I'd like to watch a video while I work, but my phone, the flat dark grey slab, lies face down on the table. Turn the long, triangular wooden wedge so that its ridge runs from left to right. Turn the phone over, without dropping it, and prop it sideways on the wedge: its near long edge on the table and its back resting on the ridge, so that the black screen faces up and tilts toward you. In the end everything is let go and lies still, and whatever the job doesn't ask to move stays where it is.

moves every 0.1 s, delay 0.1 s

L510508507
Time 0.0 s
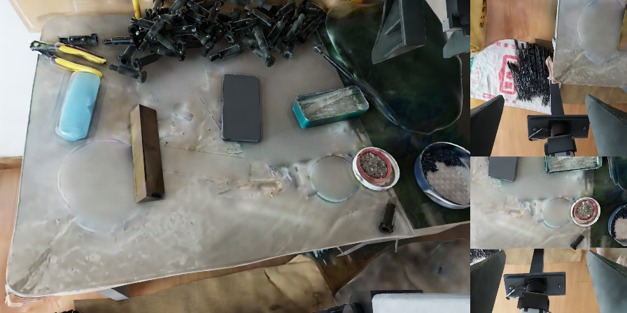C561 R554561319491587549598499519087 L419563288489588547597500523087

L520516515
L529521520499500500500
L522513513
L521512512501497501495
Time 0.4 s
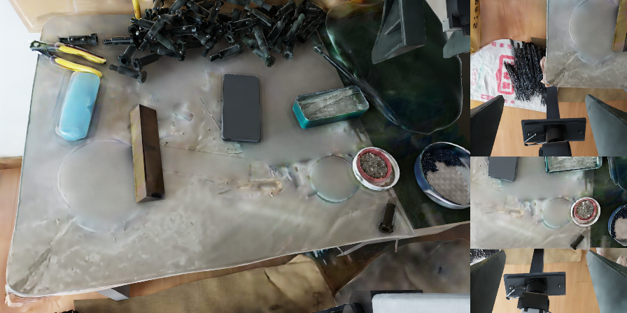C561 R554561319491587549598499519087 L426570293492589544598499519087

L521514516501497501495
L527519518
L520513513
L520516513
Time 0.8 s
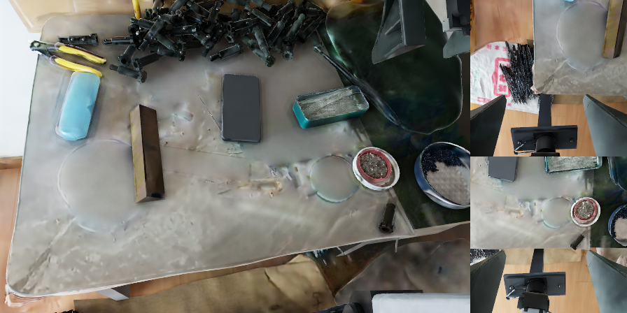C561 R554561319491587549598499519087 L434576298492589544598499519082

L521519517500497501500
L526524521
L519520516
L519520515499498501500
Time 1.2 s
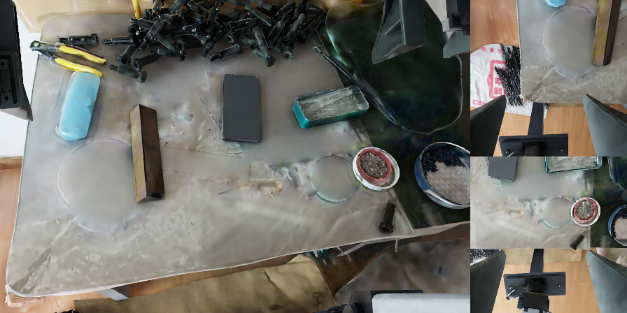C561 R554561319491587549598499519087 L441582303492589544598500519082

L521521517
L526526520499499501500
L519522514
L518522515499498500494
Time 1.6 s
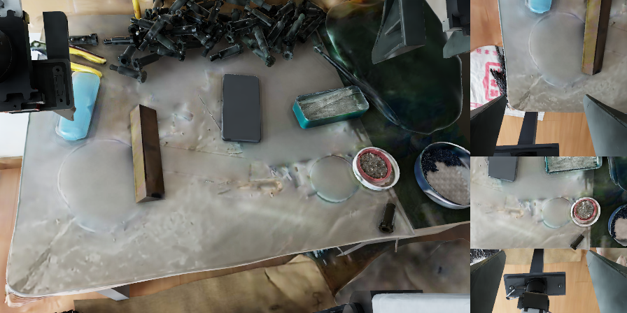C561 R554561319491587549598499519087 L449590309492590543598500518082

L520522517500498501494
L526527519
L520523513
L518524513
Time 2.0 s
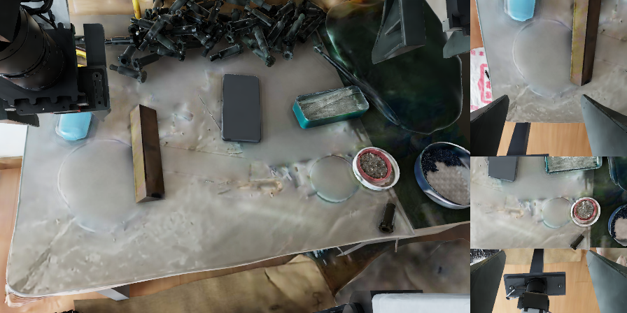C561 R554561319491587549598499519087 L456597314493591542598500517077

L519524516500498501500
L523530518
L518526512
L516527511
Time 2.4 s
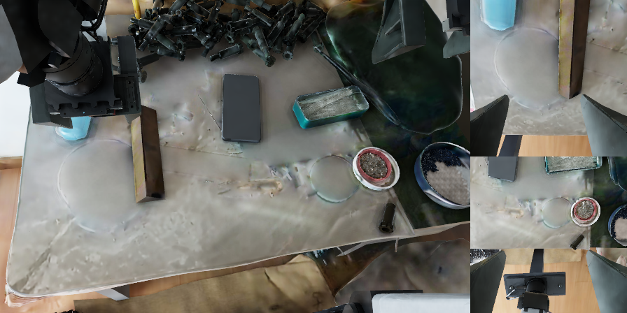C561 R554561319491587549598499519087 L463606319493591541598500517077

L517528514
L519532515500499501500
L515529509
L510526506498499501495
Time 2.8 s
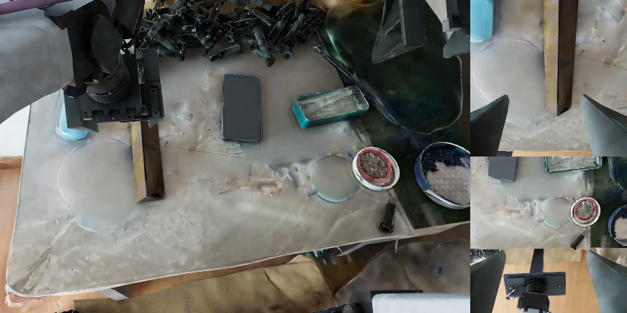C561 R554561319491587549598499519087 L469615323493591541598500518077

L507522505500499501495
L507521505
L506520502
L505517502
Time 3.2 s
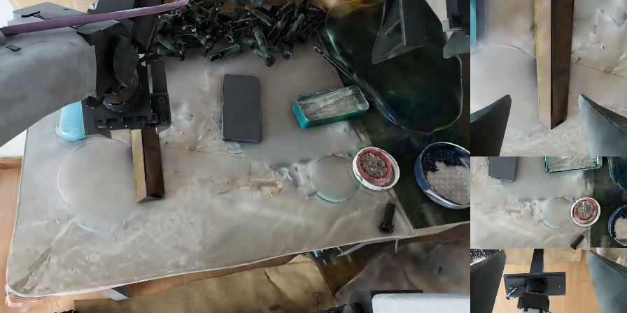C561 R554561319491587549598499519087 L471622325493591540598500518072

L504514502
L504513503
L504512502
L504512502
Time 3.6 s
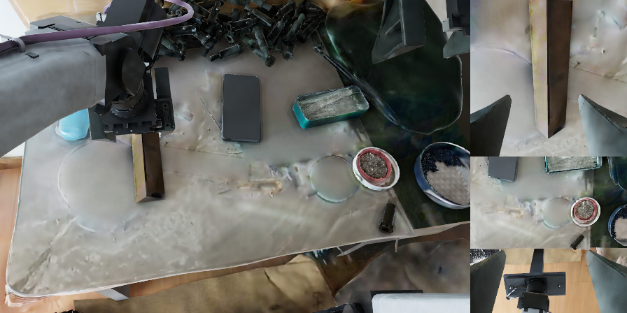C561 R554561319491587549598499519087 L472626326493591540598500518072

L504512502
L503510502
L502507501
L502505500
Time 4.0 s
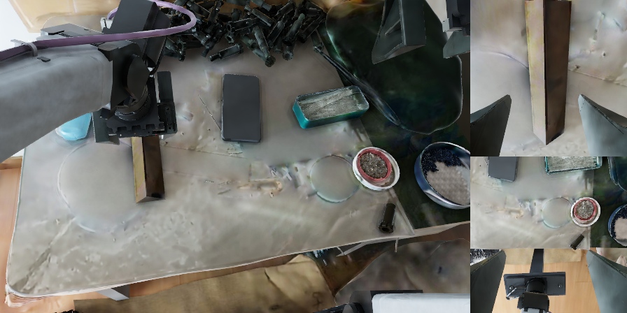C561 R554561319491587549598499519087 L472628326493591540598500518072

L502503501
L502503501
L502503501
L501503501
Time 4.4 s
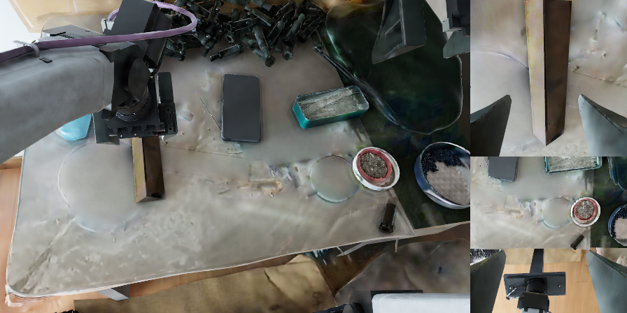C561 R554561319491587549598499519087 L473628326493591540598500518072

L500502500
hold
hold
hold
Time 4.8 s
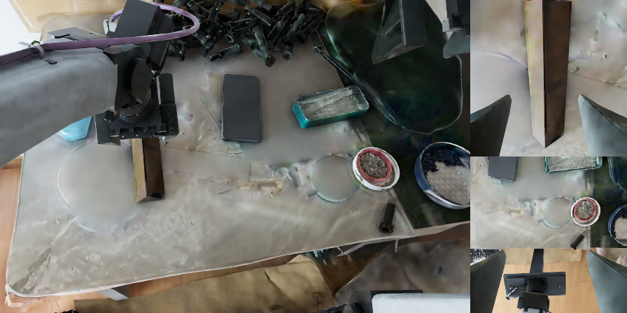C561 R554561319491587549598499519087 L473629326492591540598501518072

hold
L502508499
L502515499
L502514498
L501514497
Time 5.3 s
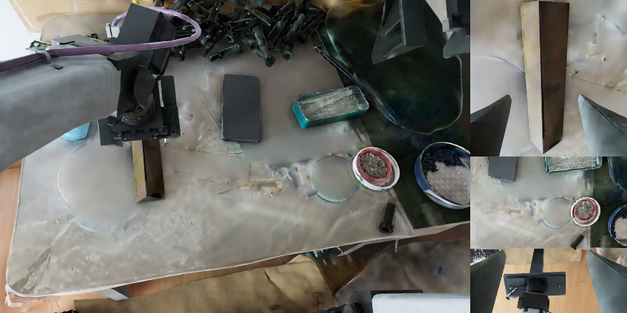C561 R554561319491587549598499519087 L473632326492591541598501518072

L501511499
L500511499
L500508499
L500507499
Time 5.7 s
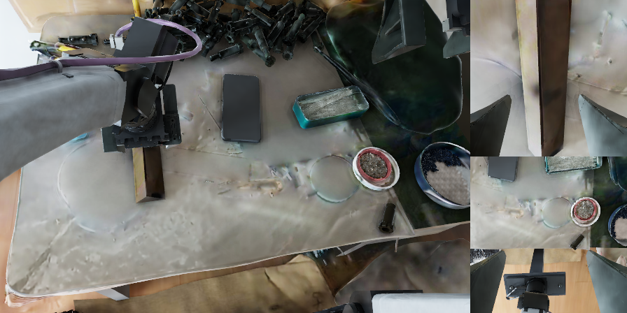C561 R554561319491587549598499519087 L474636326492591540598501518072

L500506500
L500508500
L500509499
L500509499
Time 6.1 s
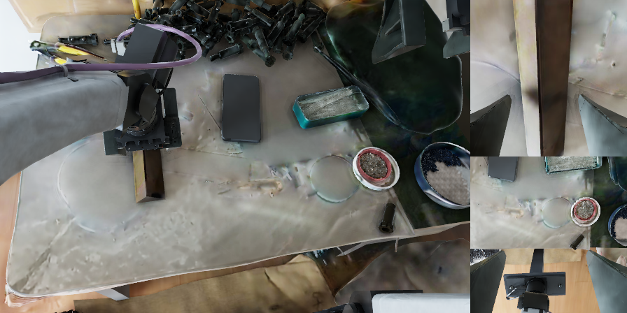C561 R554561319491587549598499519087 L474638326492591541598501518072

L500506499
L500503499
L499503499
L499503498
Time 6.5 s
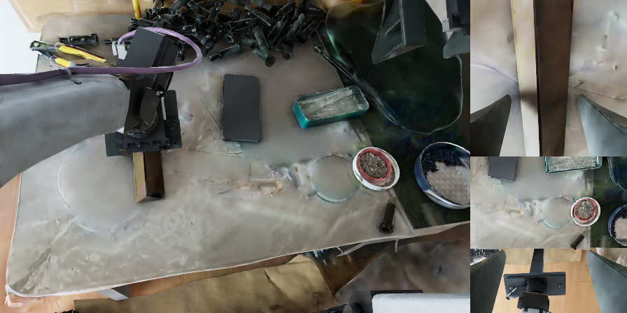C561 R554561319491587549598499519087 L474639326492591541598501518072

L499503498
L499503498
L499503498
L499503498
L500503499
L500503498
L500503498
L499503499
L500503499
L500502499499500500466
L499501499499500500466
L498501498499500501481
L497501498499500501488
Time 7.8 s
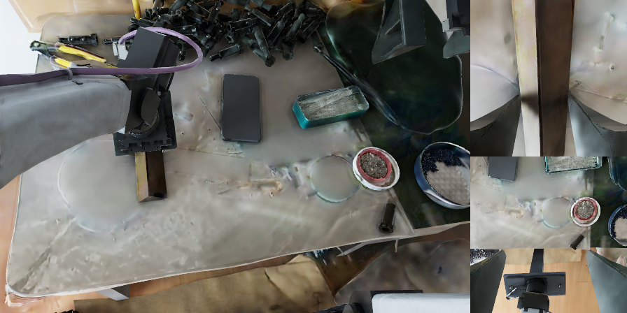C561 R554561319491587549598499519087 L474639326493591541598500519050

L497501498498500501488
L497501498498500501488
L497501498
L497501498
L497501498
L497501498
L497501498
L497501498
L497501498
L497501498
L497501498
L497496497499509501490
L497491496499517501490
L497490495499525501490
L498489493498530501490
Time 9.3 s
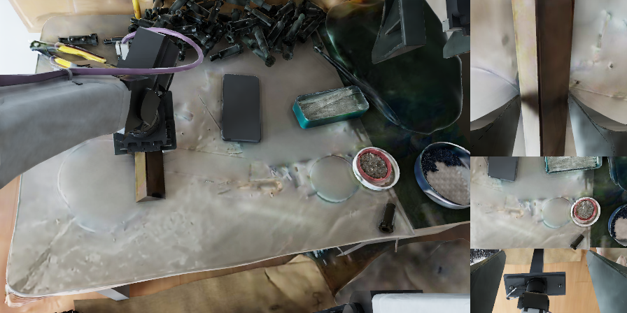C561 R554561319491587549598499519087 L475639326494591542599500512050

L498489492498532500490
L498489493499533499490
R492511507499501500500 L499489494500530499490
R484522514499502500500 L499489495501528498490
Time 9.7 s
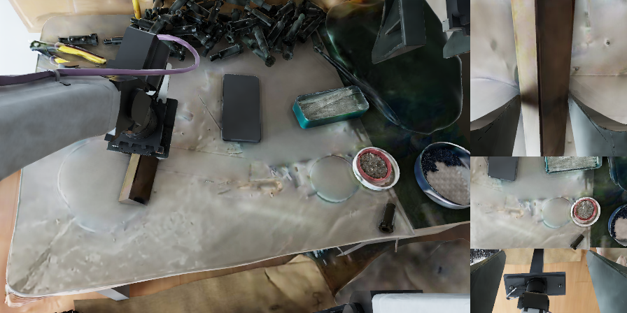C561 R554561319491587549598499519087 L474639325504592540599501486050

R479530518498504500500 L499489496501526498490
R479532517497506500500 L499489496501524498490
R480532518497508500500 L499488496501524499490
R481533519497508500500 L498488496501523499490
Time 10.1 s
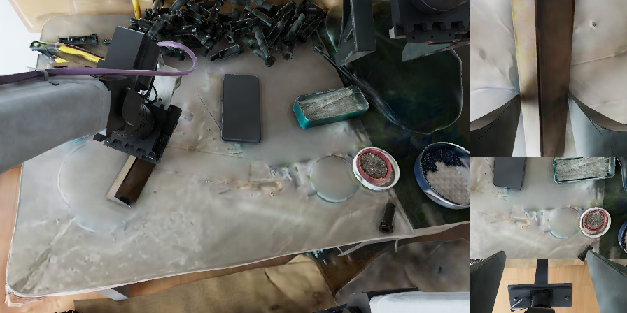C561 R547570325491587549598500520087 L474639324514592537593500464050

R481534519497508500500 L497488496502523499490
R481534518497508500500 L496488497502523499490
R480534518497508500500 L496488497502522499490
R480535517498508499500 L496488497502522499490
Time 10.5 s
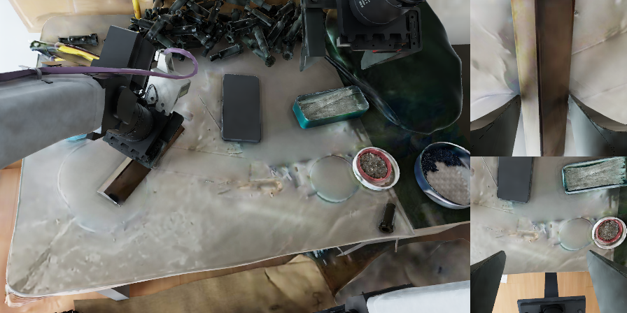C561 R540581332492588547599501515087 L474639323521592533584500446050

R481535518498508499500 L496488497502522499490
R482535517498507499500 L496487498502523499490
R482536517498507499500 L496487499503523499490
R482537516498507500500 L497487501503522498490
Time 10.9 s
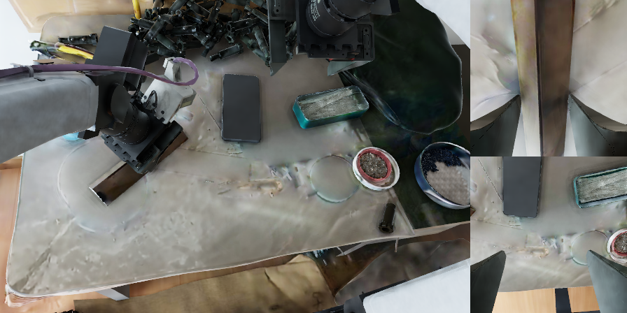C561 R533592338495589546599501511087 L474639321527592527572499431050

R482537516498507500500 L498487503503522497490
R483538516498507499500 L498487504503522497490
R483539515498506499500 L500488506504521496490
R483539514498506499500 L502488508505521496490
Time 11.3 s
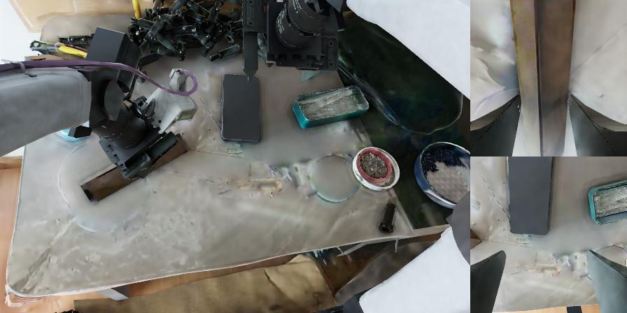C561 R527604344496589545600501506087 L472639318531593520557499418050

R485540513498506499500 L502490508504521496490
R486541513499506500500 L502492509504522495490
R488540511499505500500 L503493509504521495490
R492530506499504499500 L504494509504516494490
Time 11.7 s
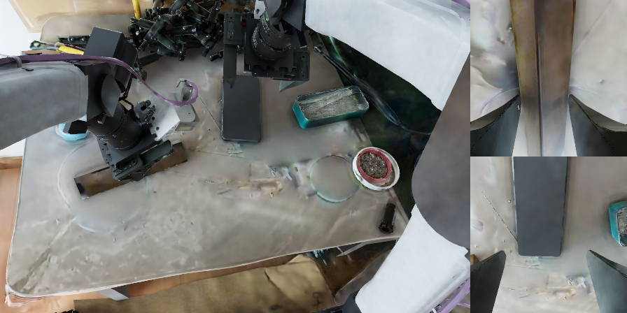C561 R521616350497590544600502503087 L471639317533593513541498409050

R495525503499503499500 L504495509503512494490
R496522504500503499500 L505496509503510494490
R497522503 L505496509503508494490
R497523501 L505497510503507494490
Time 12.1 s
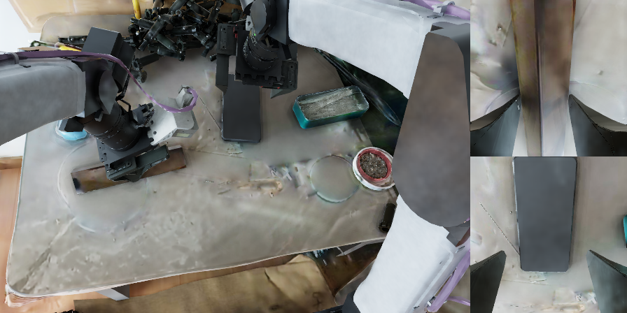C561 R519623352497590544600502501087 L471639316535593510531498405050

R498520500500502499500 L506497509502506494490
R498516501 L506497509502506494490
R499514500 L506498509502506495490
R498514500 L506498509502505494490
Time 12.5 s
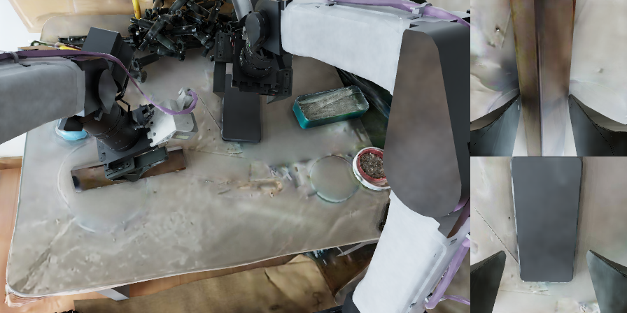C561 R518628352498590544600503500087 L470640316535593509528499404050

R498515500 L505498508502505494490
R498514500 L505499508501505494490
R499511500 L506499508501504494490
R500508499 L506499508501503494490
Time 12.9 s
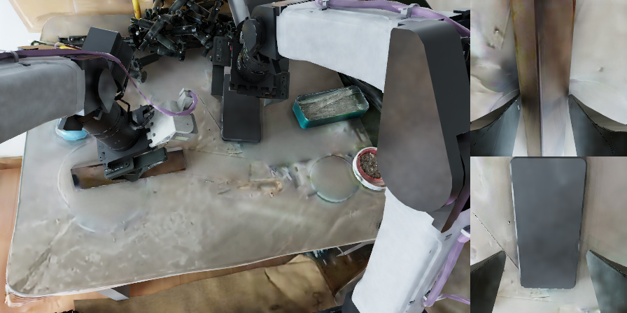C561 R518631353498590544600503500087 L470640317536593508525499403050

R500506499 L506499508501503495490
R500506499 L506499508501503495490
R500505500 L506499508501503495490
R500505500 L505499508501503495490
R500505499 L505499508502503495490
R500504499 L506499508502503495490
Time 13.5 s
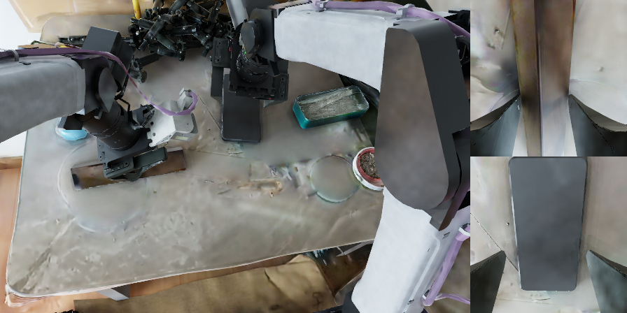C561 R518632353498590544600502500087 L470639317536593508525499403050

L505499507501503495490
L505499507501503495490
L505499507501502495490
L505499505501502496490
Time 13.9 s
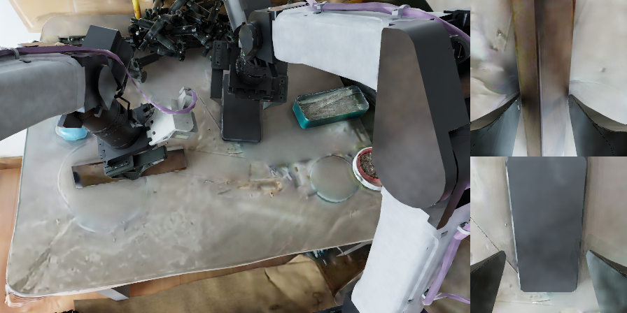C561 R518633353499590544600501499087 L471639318537593508524499403050

L504499503501501497490
L503499502
L503499500
L503499500
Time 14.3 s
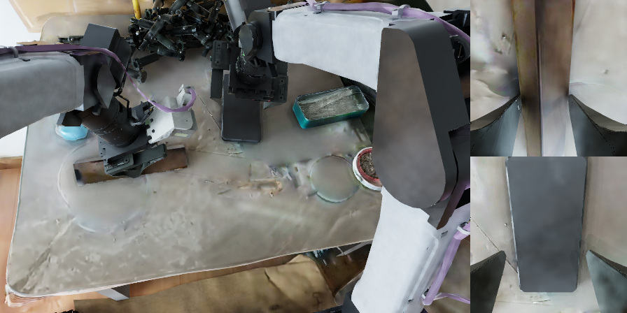C561 R518633353499590544600501499087 L471639318539592508523499403050

L503499500
L503499500
L503499500
L503499500
L503499500
L503499500
L503499500
R500504499 L503499500500500498537
R500509498498500499500 L503499500500500498537
R501513496497500498500 L501499499500500499526
R502514495496500498500 L497498499
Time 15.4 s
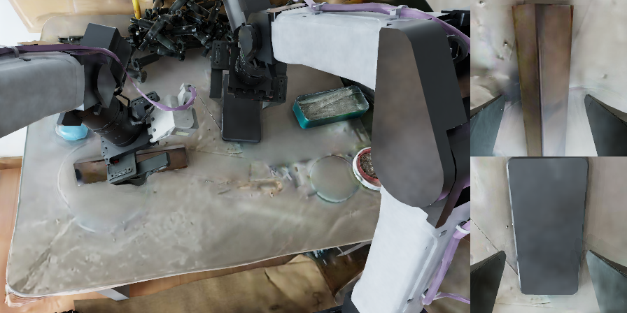C561 R518634353499590544600501499087 L473639319541591508522499402085

R502509496497501499500 L497498499
R502506497 L497495499
R502505497498501499500 L497492499
R502506497 L497489499
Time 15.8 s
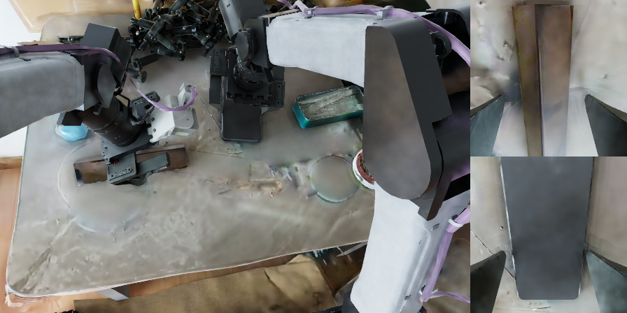C561 R518637352500591542600500499087 L473639319542591508522499402086

R502507497498500499500 L497486500
R502505497 L498486501
R502503498 L498486503
R502502498 L498487503
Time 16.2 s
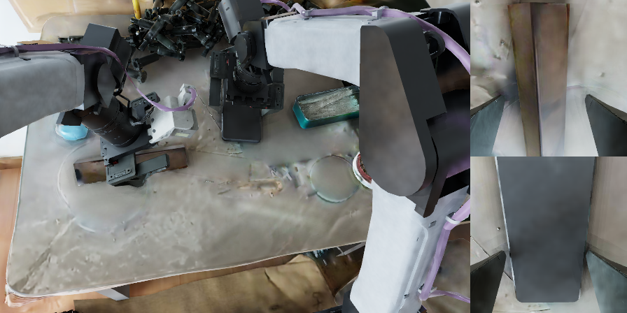C561 R518638352501591541600500499087 L472639318541591507521498402086

R502502498 L498487503
R502502498 L498487504
R502502498 L498487504
R501502498 L498487505502498501500
L499488506503498501500
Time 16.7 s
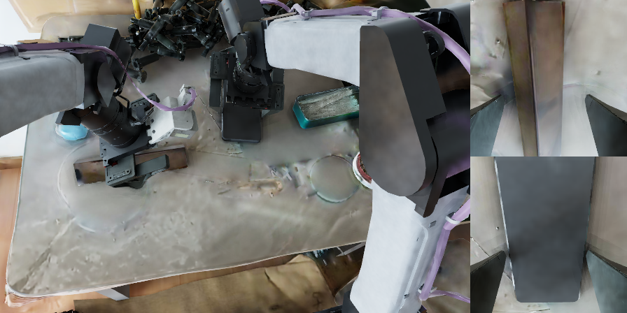C561 R518639351501592540600500499087 L472639317541591505521496402086

L499489506503498501500
L498490505503499501500
L499491504503499501500
L499492503
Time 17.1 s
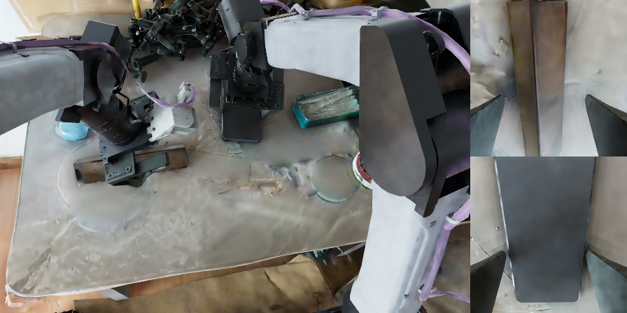C561 R518639351501592540600500499087 L472638318540591506522497403086

L500494502
L500497501
hold
hold
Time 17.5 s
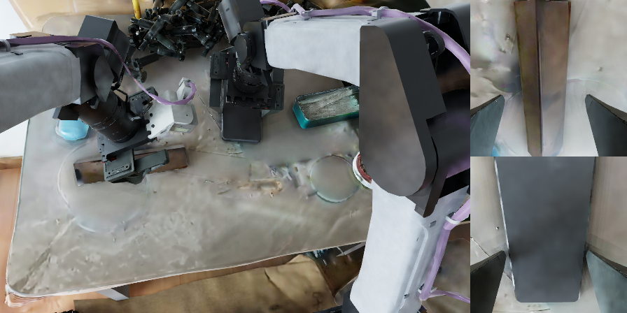C561 R518639351501592540600500499087 L472636318540591508523499403086

hold
R501501499499500500473 L501486500
R501501499499500500473 L501472500
R501501499499500499482 L501465503498496493500
R501501499499500499482 L502465507497491487500
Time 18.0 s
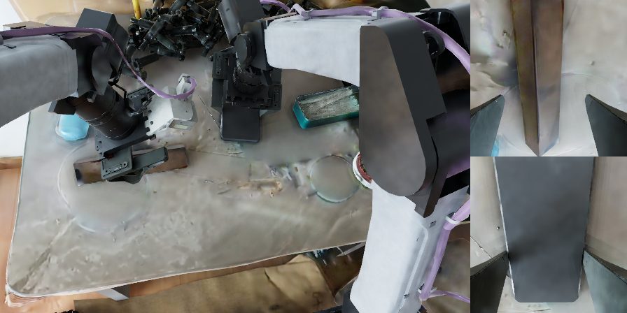C561 R518639351501591540600500499079 L472631318540592506523497403086

R501491500499500499482 L502472505493488481500
R501482499 L503476501490486478500
R498468499500499504490 L507480501490487478500
R495453500502499509490 L509484500491489479500
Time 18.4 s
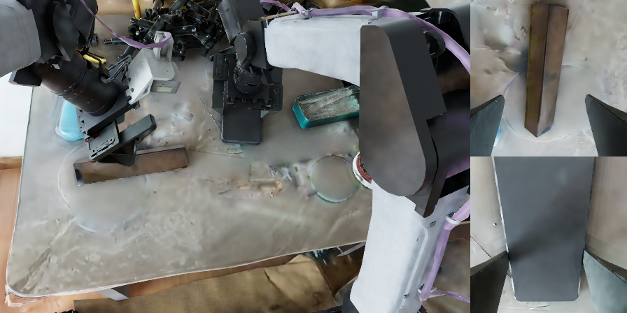C561 R519639350502593538600499499079 L470621320551585508534488407086

R491443502504498513490 L509489499491491481500
R484434504507497521490 L507489499489490480500
R481428507510497527490 L506487500488488478500
R480430502509496530490 L505487502487487476500
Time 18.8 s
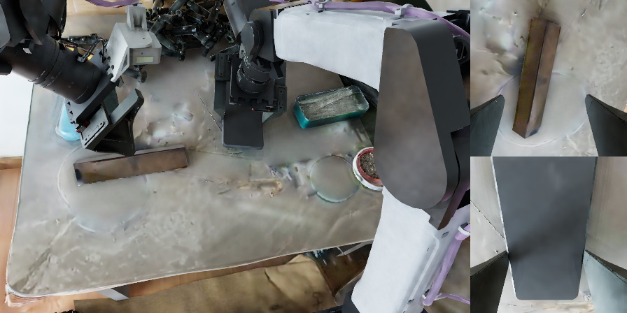C561 R518632345494594532600506500079 L470614320564576510542476412086

R480438495507495531490 L506489500486486475500
R478448490505493532490 L507491501486486475500
R478450489504493533490 L507492501485486474500
R477450488504493533490 L506492499484486474500
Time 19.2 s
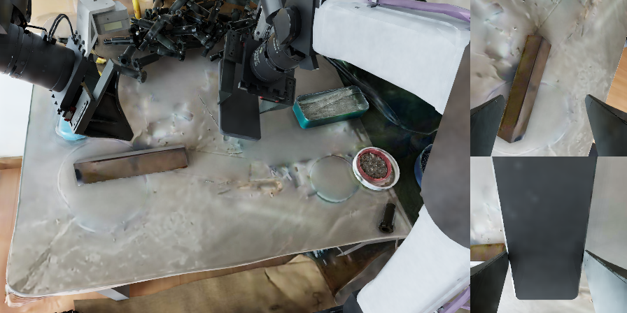C561 R515621342471589534595530503079 L470607322576563516548461422086

R476447488505494534490 L505493497483487473500
R475447487505493534490 L505495495482487473500
R476447485504493534490 L505495494482487473500
R476448483503493534490 L505493492482487473500
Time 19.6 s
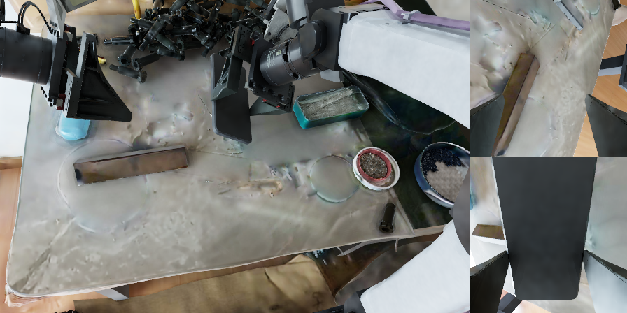C561 R510615339447578534584555506079 L469603325585547523549444433086

R477448482503493534490 L505488490482487472500
R477447480503492534490 L505482490482487472500
R478447479502492534490 L505481488479487471500
R478448477501491534490 L506484485475488470500
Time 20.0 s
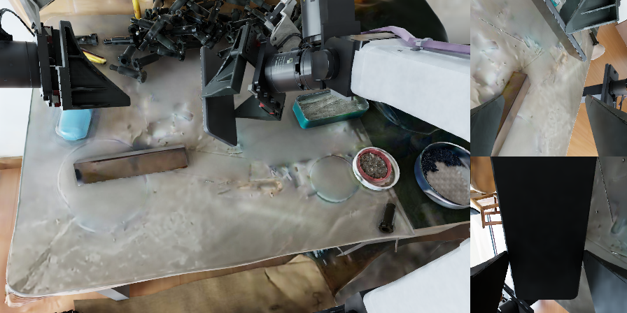C561 R504610335426559533565575510079 L469600328589529536545433441086

R479449476500491534490 L506488482470489469500
R479451474499491533490 L506492481466489469500
R480452471497490532490 L505496482463490468500
R478454469496489531490 L505498486463489468500
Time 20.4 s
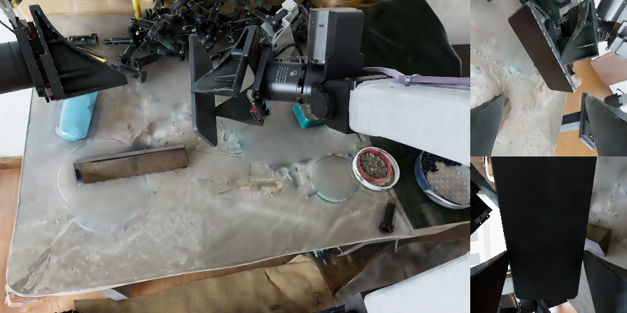C561 R498603331411532533539590517079 L470592328588508546534423447086

R478458469494489529490 L504502491463489470500
R483471473490489520490 L501510497466491476500
R485485478485491513490 L503515502472492481500
R486486485490494510490 L505518504479493485500
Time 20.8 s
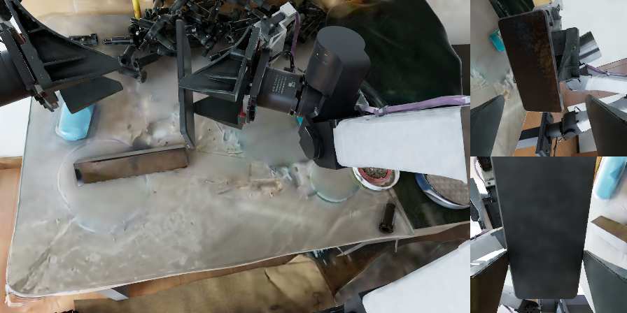C561 R492595325404507527513597521079 L471585325585496552518408465086

R485482488496495509490 L505521505482493488500
R487484491497496507490 L507522504484494490500
R490485495498497506490 L507522503487495492500
R491485496500498506490 L507522503489496493500
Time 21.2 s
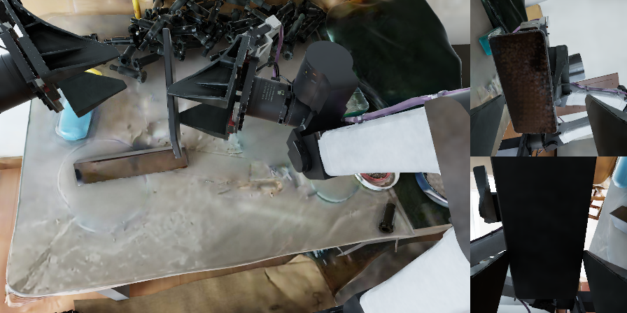C561 R488594320402501522504599515079 L472584326582493557510404474086

R491485497501499506490 L506522503489496494500
R491486497501499506490 L507523503489496494500
R492487499501499505490 L506523503490497495500
R494487501501500504490 L505523502491497496500
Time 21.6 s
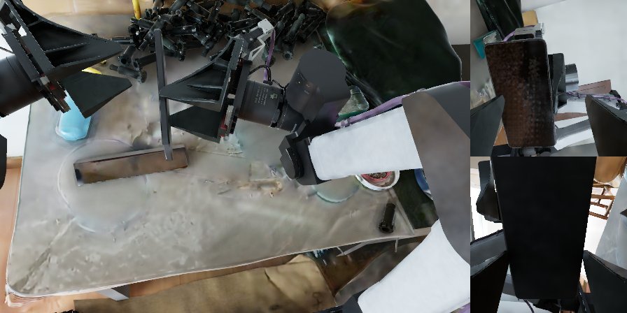C561 R485593319402497520500599515079 L473583327580491559506403477086

R497487502501500503490 L504524501491498497500
R498486502502500503490 L503525501492499498500
R498486502503500502490 L504524500492499498500
R498486502504500502490 L504524500492499498500
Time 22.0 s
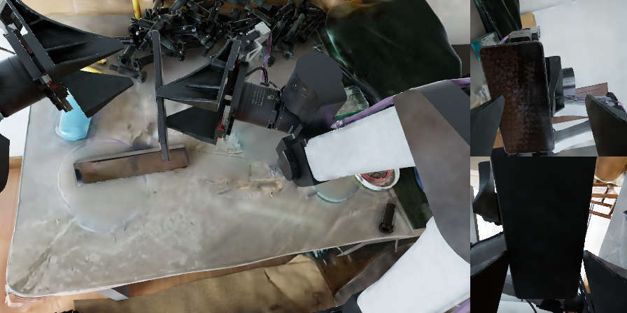C561 R485593319402496520499599512079 L473584327579491561505402479086

R498486501504500502490 L503520500494499499500
R499487501504499502490 L501511500497499499500
R499487501504499502490 L500504500
R499488502504500502490
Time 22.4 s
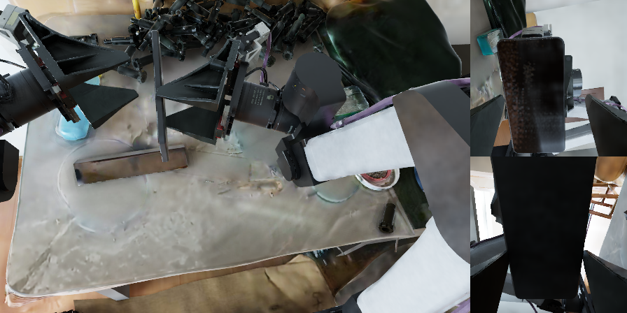C561 R484593319402496521498599512079 L474589327578493562504401485086

R499488502504500502490
R499489502504500502490
R499490501503500501490
R500495500
